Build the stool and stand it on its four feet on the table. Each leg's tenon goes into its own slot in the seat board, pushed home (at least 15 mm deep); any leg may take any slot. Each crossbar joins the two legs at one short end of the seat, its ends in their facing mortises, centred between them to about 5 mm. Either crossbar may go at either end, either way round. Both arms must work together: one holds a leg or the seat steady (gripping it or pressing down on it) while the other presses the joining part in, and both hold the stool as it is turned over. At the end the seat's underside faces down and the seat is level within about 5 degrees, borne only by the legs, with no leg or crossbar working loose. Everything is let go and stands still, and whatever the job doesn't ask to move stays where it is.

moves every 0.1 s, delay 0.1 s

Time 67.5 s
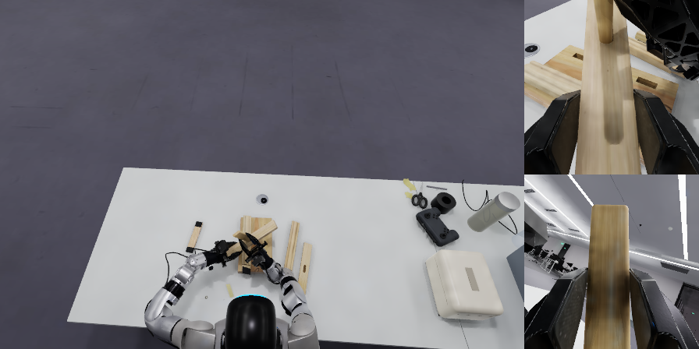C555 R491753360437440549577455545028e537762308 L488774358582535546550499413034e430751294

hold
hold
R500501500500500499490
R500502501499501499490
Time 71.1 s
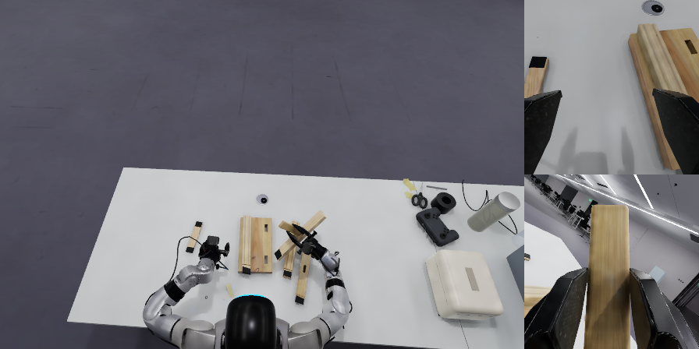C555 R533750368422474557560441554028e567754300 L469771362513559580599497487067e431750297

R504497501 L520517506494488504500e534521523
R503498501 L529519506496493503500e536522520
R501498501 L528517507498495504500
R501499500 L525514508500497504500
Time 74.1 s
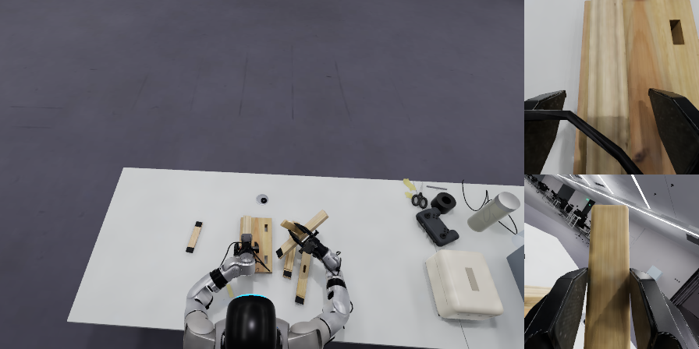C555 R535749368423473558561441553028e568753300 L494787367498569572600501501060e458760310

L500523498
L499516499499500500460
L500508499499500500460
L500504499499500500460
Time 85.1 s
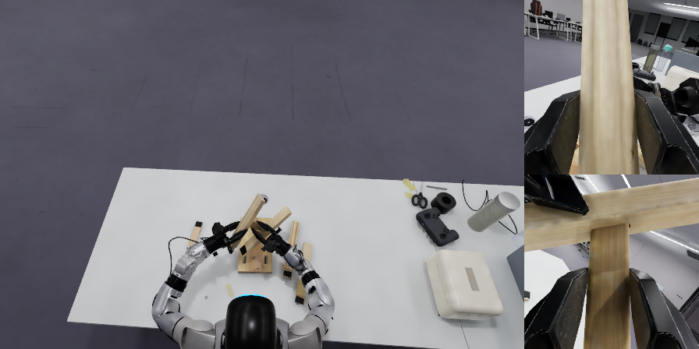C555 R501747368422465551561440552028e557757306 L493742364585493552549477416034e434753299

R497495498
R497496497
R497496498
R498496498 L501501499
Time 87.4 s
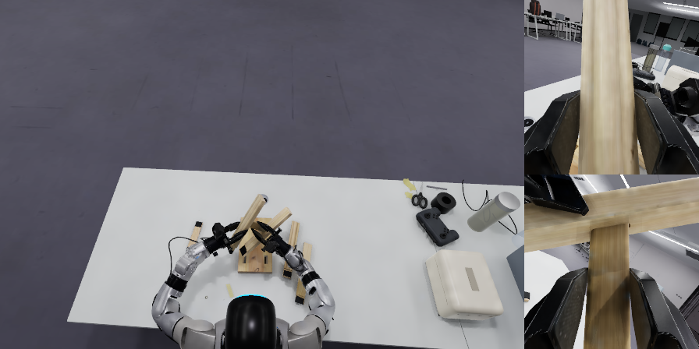C555 R502747368422464552562441552028e558757306 L494742364586493551548477416034e434753299

R503504501
R503504501
R503504501
R503504501
R503504501
R503504501
R502503501
R502503501
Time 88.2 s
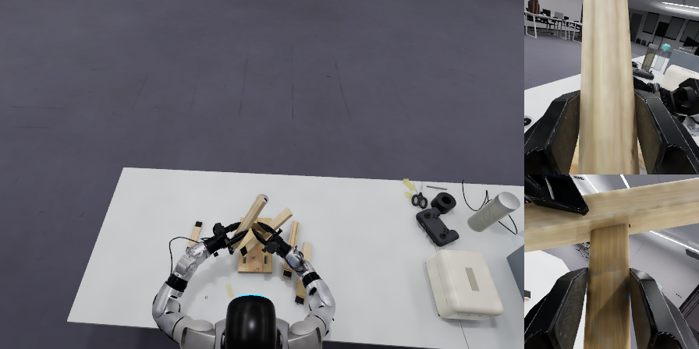C555 R502747367422464552561441552028e558757306 L494742364586493551548477415034e434753299

R502503502 L498499501
R502502501 L498499501
R501502501 L499498501
R501501502 L499498501
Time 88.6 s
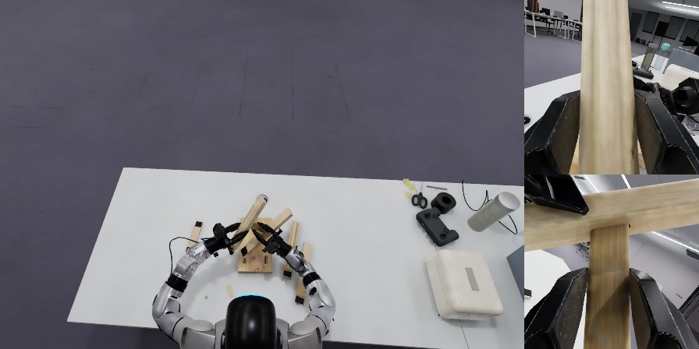C555 R502747367422465551561440552028e558757306 L494743364586494551548476415034e434753299

R501501502 L499498501
R501501501 L499498501
L499498501
L499498501
L499498500
L499498500
R500499501
R499498501
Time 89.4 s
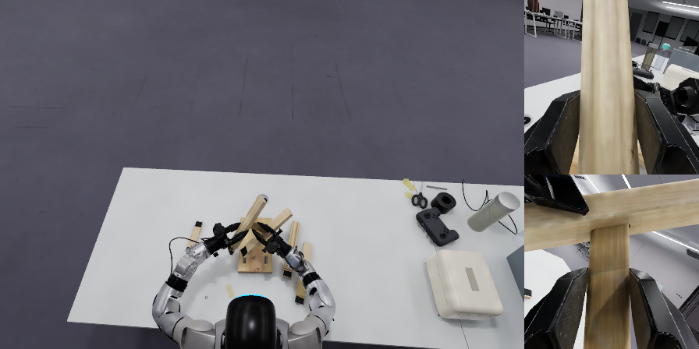C555 R502747367422465552561440552028e558757306 L494743364586494551548476416034e434753299

R498498500501499500490 L499499501501500500522
R497497500 L499499500500500500522
R497497500 L500499499500500500519
R498500502 L504500496
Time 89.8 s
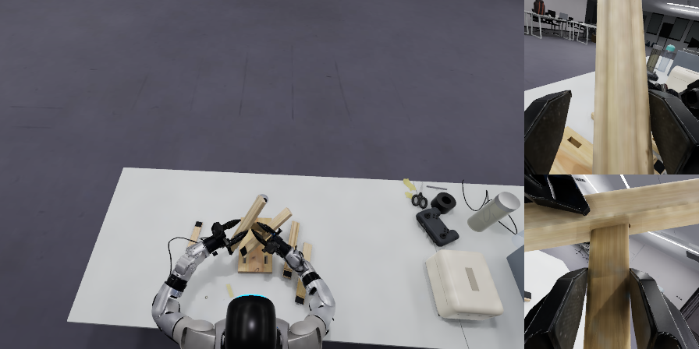C555 R501747367421464550561440552028e558757306 L493742365584493553551477417053e434753298

R499500502 L492502488
R500500503 L479503480
R499502510502504494490 L471504479500500500500
R500504518504507487490 L470502483500498499500
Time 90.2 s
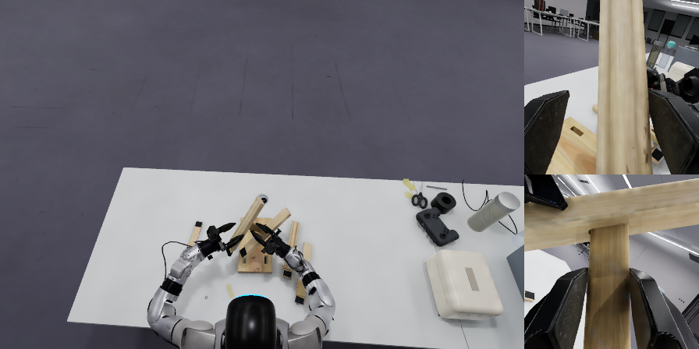C555 R500747366420465549559438552028e558757306 L487745362584496554551476418055e431752294

R500507523505510481490 L474507490498494500500
R501511525505511479490 L477511494497490501500
R501512525505511479490 L479516500496486502500
R499510524505510480490 L480519503495484503500
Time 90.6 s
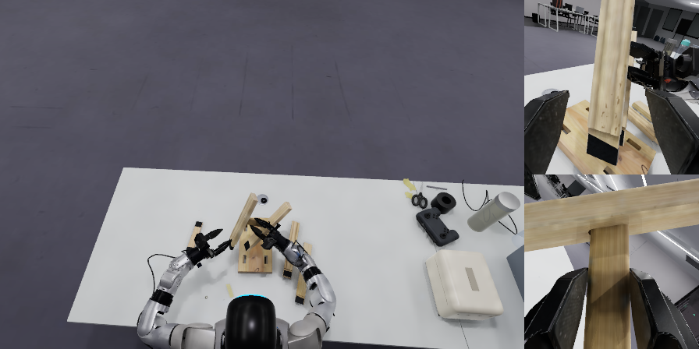C555 R499748373418479553547422541028e558753309 L476750359576501565563474427055e427752285

R503511526505511479490 L486521507495484503500
R504511527505512479490 L490523509494483504500
R504510526506512479490 L499525513494482504500
R505510526506512480490 L507528514493482504500
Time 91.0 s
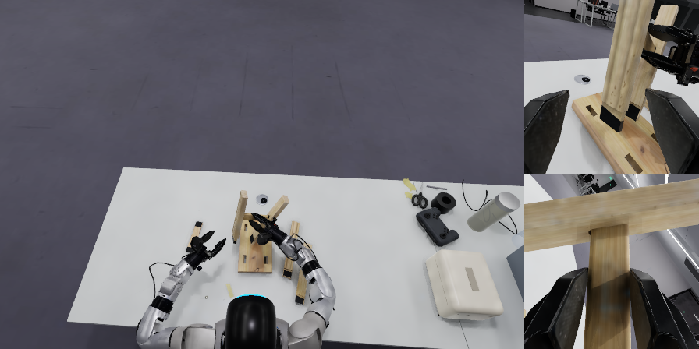C555 R498751379419493558532411533028e557749312 L471757362561507579577473442055e428754282

R504512526507511480490 L517530518492483505500
R504513526507511480490 L522529520492483506500
R505512520504509486490 L519522512494489504500
R508514520504509486490 L517523513494488505500
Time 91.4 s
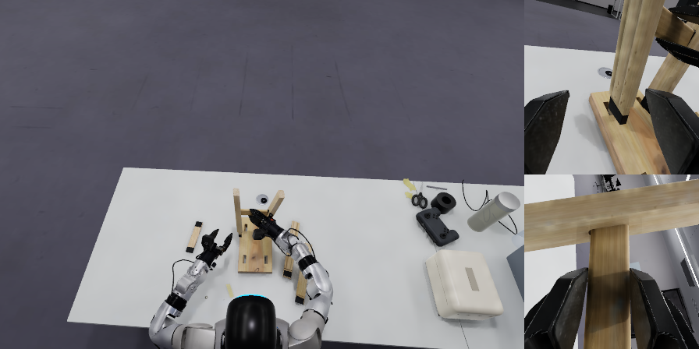C555 R497755385424506565513404524028e554746315 L475765369542515589589472463055e434760287

R506516521505509486490 L518525515493487505500
R505513519505508488490 L521520513494490504500
R508508513503507493490 L517519511495493504500
R508501509502505497490 L517514511497495504500
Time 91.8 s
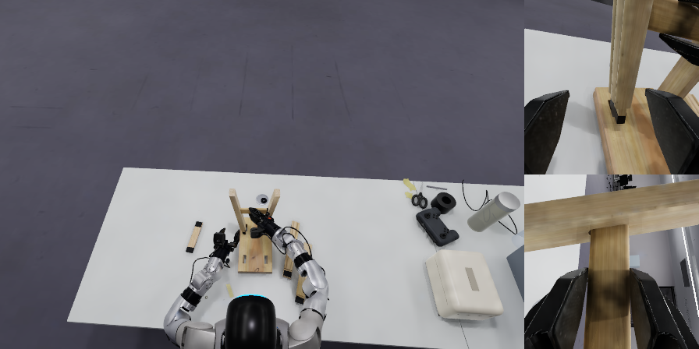C555 R497761389430514570500402519028e551746317 L480772375526524594595474481055e443765294

R506498507502504499490 L519512512497497503500
R506498506502503499490 L515509508498499502500
R506497506501503499490 L512507506
R506498506501503499490 L513504505
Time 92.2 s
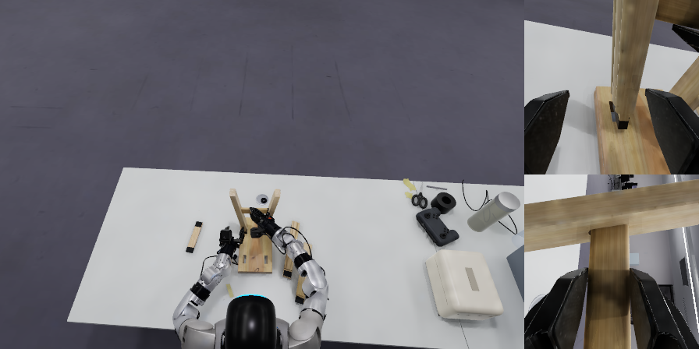C555 R497761390430514570499402519028e551746317 L484775379520527594596475486055e448766298

R505498505501503500490 L514501505
R504499504 L515500504
R501498502 L515500504
L515500504
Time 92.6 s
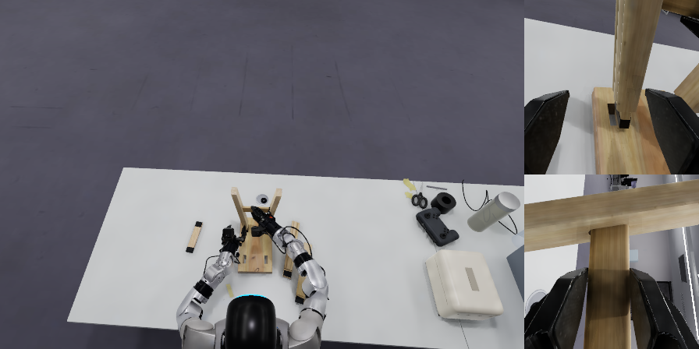C555 R499760391432514572499402518028e551746317 L486776381520527594596475487055e450766300

L515500504
L512499502
L511498500
L510497499501503501500
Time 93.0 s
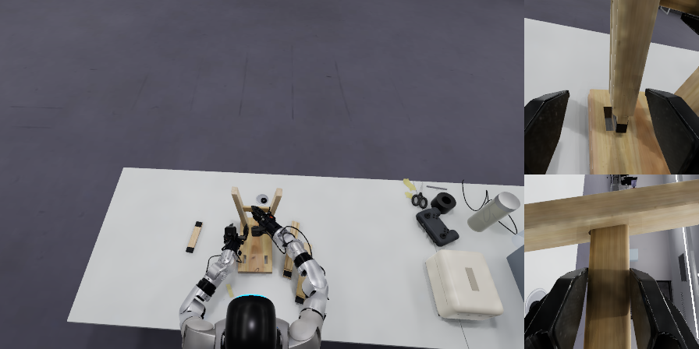C555 R499760391432514572499402518028e551745317 L487777383520527594596475487055e452766301

L510497498501503501500
L510498498501503501500
L510498498501503500500
L508498499
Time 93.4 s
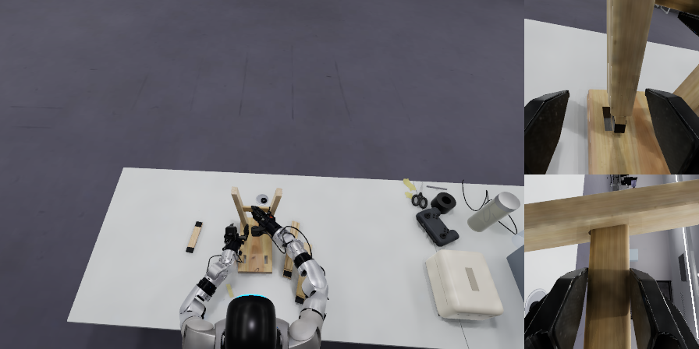C555 R498760391432514572499402518028e551745317 L488776383520527594596476487055e452765301

L505498499
L503498499
L502499500
L501499500
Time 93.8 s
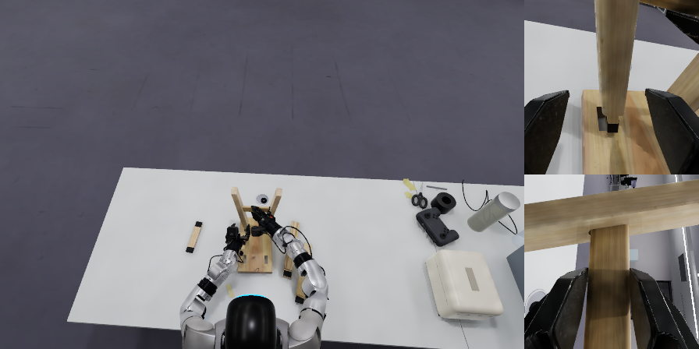C555 R498760391432514572499402518028e551745317 L489776382522527594596476485055e453766302

hold
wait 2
R500503500 L503507504500497501492
R500506500 L506514508499494502492
R502509500 L504518513498492503492
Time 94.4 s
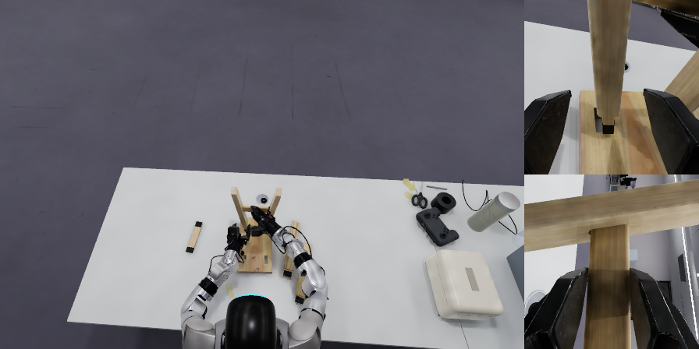C555 R498760391432512572500401517028e550746317 L491777383520526594596476487049e455765303

R503512500 L501518515498491504500
R503511500 L498515517498491504500
R502510499 L496512518498490504500
R503508500 L496508512498494503460
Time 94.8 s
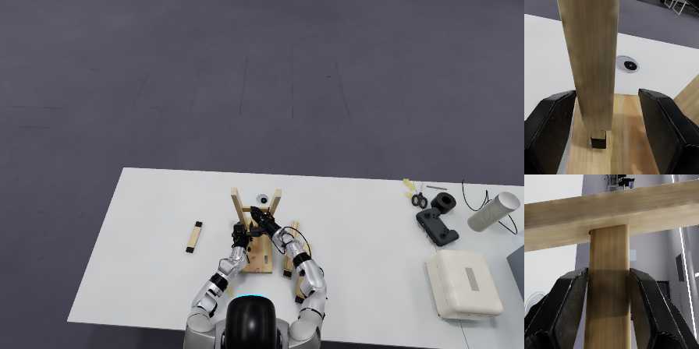C555 R498761391432512572500401517028e549746317 L493781389510529595598479496045e462765306

R502507499 L496506506499496502460
R502506499 L497503501500499501470
R501506499 L499501500500500501480
R501505499 L499500500500500500480
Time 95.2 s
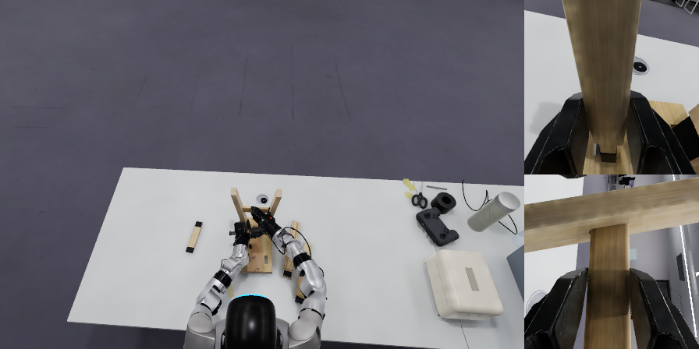C555 R498762391432512573500401517028e549746317 L492783391506530595598480500021e465764308

R501504499 L499500500500500500480
R501503499
R500503499
R500503499
R500502499
R500502499499500499523
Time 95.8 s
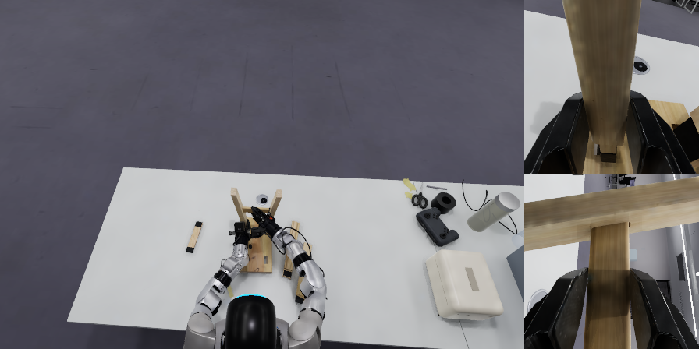C555 R498762391432512573500401517028e549746317 L492783391506530595598480500021e464764308

R500502499499500499523
R500501500500500500519
R502499502
R502499502
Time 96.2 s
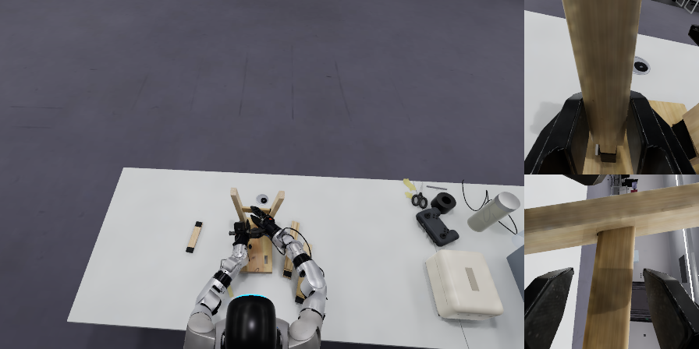C555 R498763391432514572499402518050e550746317 L491783391506530595598480500021e464764307

hold
hold
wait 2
R511497490
R521496480
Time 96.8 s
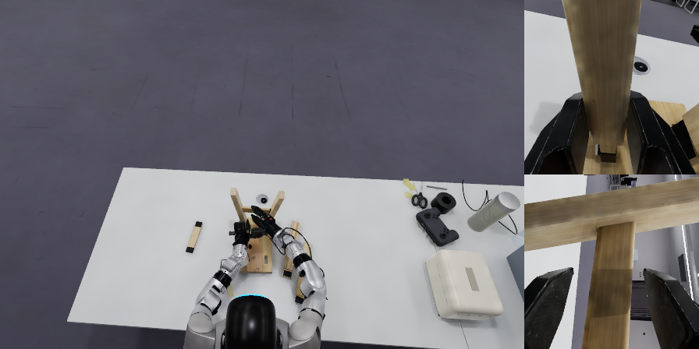C555 R500763390432513573499402517050e552747316 L491783391506530595598480500021e464764307

R523493475
R522490478
R526491481499499503500
R530492485499500503500
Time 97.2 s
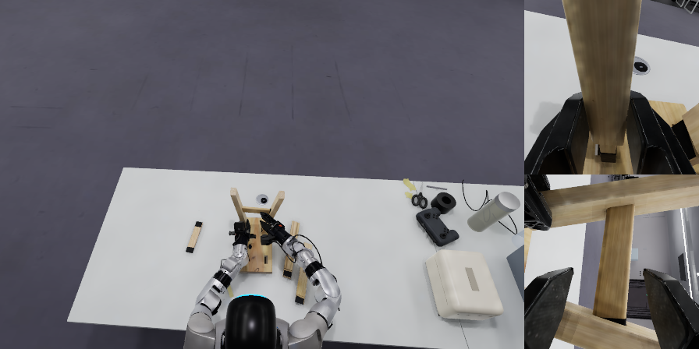C555 R511763383433514573498402518050e562747310 L491783391506530595598480500021e464764307

R519494490496503509500
R509496494493506514500
R504497498490509518500
R503498500489510518500
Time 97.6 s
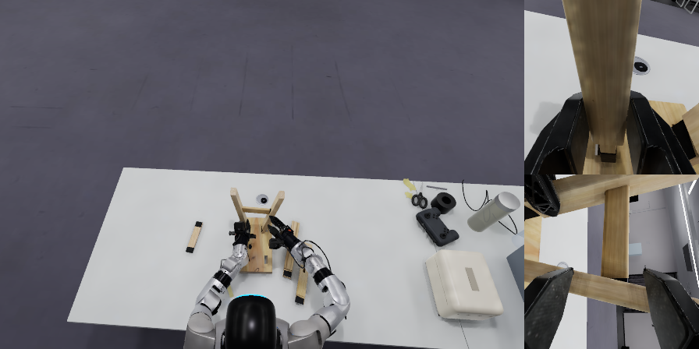C555 R515763380435513575509403524050e567748305 L491783391506530595598480500021e464764307

R502499501488510519500
R501500501488510519500
R501501501488511519500
R501501501488511519500
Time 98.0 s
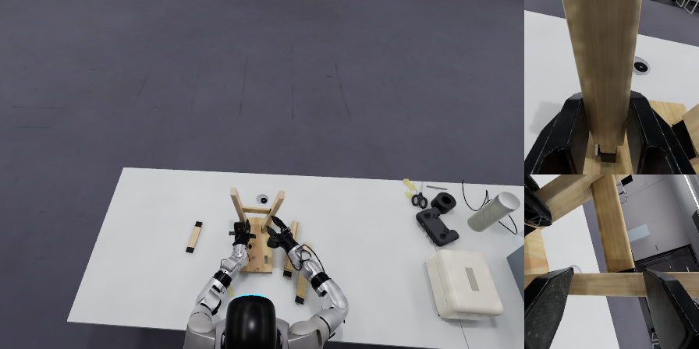C555 R515764380443511582535413536050e566752303 L491783391506530595598480500021e464764307

R503501501488511518500
R503500501488511518500
R503501500488511519500
R502502500489511519500
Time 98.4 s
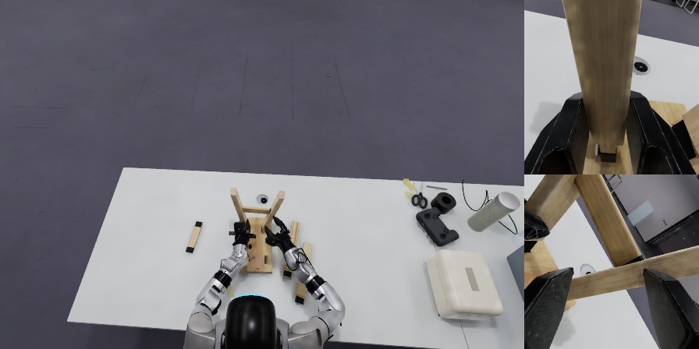C555 R515765381452512587557429541050e564756302 L491783391506530595598480500021e464764307

R502502500489511519500
R501503500489510518500
R502503499488510518500
R502503499488510518500
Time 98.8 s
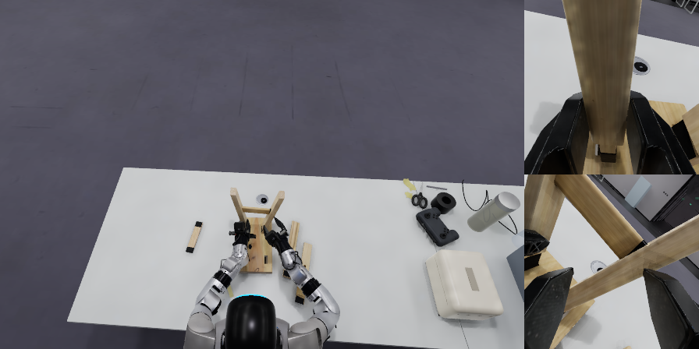C555 R516766381460514590574446541050e561759301 L491783391506530595598480500021e464764307

R503504499488510518500
R502504499488510519500
R502504498488510518500
R502504498488510518500
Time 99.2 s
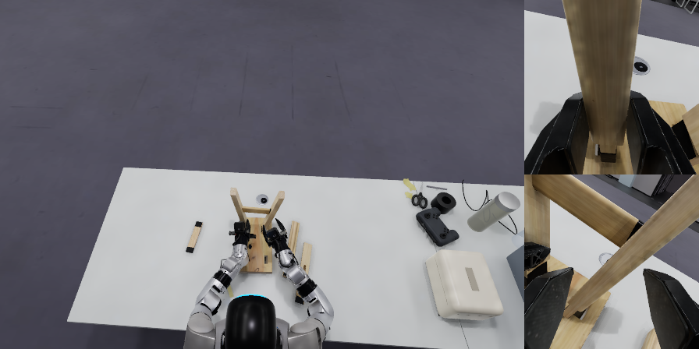C555 R516768381468520593588470537050e557762301 L491783391506530595598480500021e464764307

R501505498488510518500e483511497
R501506498488510518500e481511497
R503505498489510518500
R504505498489510517500
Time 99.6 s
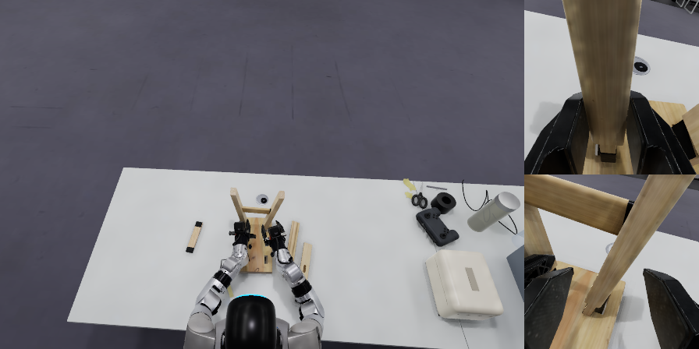C555 R516769381475527593596495527050e551765301 L491783391506530595598480500021e464764307

R501505497489509518500
R500506497488509518500
R500506498488510518500
R499507498488509518500
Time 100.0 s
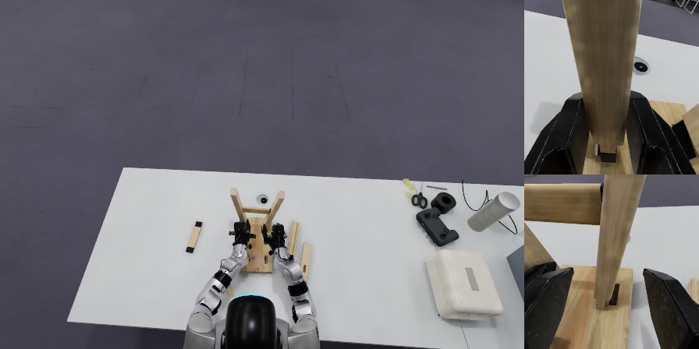C555 R517771381480535591597519514050e545767301 L491783391506530595598480500021e464764307

R499504498492505511500
R498502498497501505500
R496500498
R495499498
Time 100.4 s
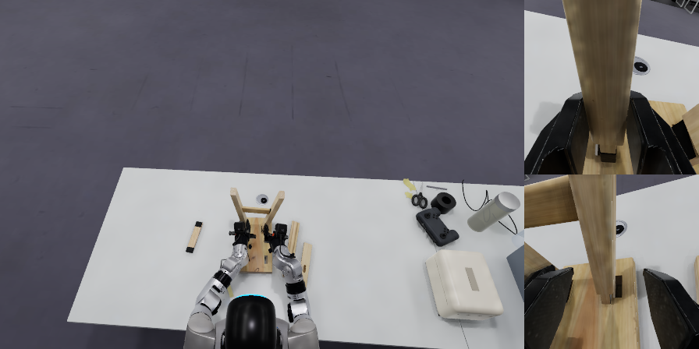C555 R519772381483541590595531504050e541767301 L491783391506530595598480500021e464764307

R495499498
R495499498
R495500498
R496499498
R497499499
R498499500
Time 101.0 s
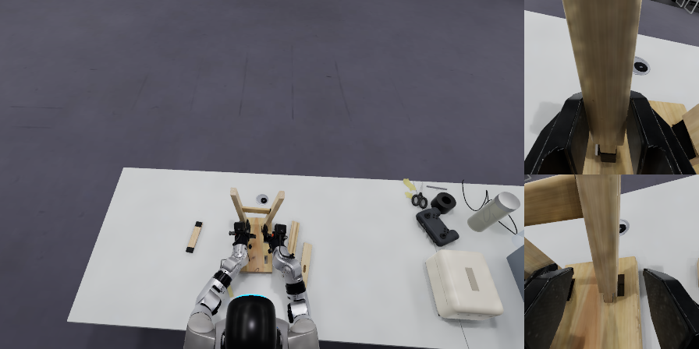C555 R518772380482541589595531505050e541767301 L491783391506530595598480500021e464764307

hold
hold
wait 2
R498504508498503499500
R495507515498505498500
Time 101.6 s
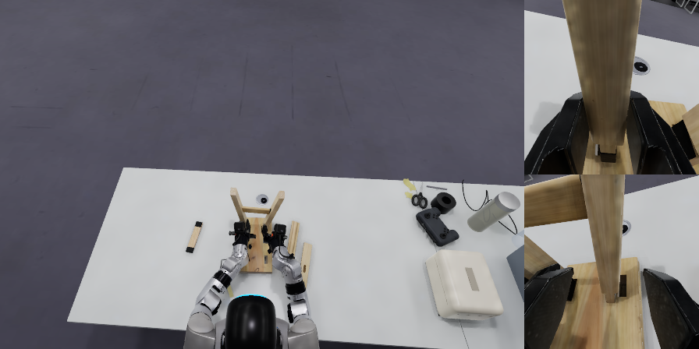C555 R517772381481541589595532505050e540767302 L491783391506530595598480500021e464764307

R497507514498505497500
R500508513498505496494
R501507513498505496494
R500506513498505497500
